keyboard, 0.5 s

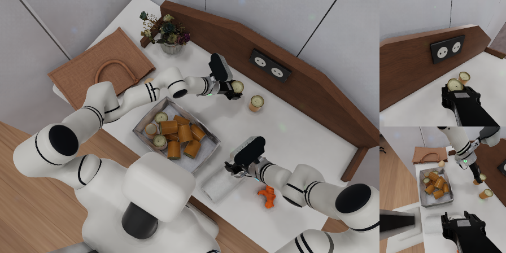R 144 941 156, -28 89 35, 78 0 63, 60. L 168 1017 439, 66 70 26, 36 1 -93, 51. Camera 1118, -1 96 27, 100 1 0

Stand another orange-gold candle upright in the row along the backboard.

L> d16 f15 w6 q1 l1 x14
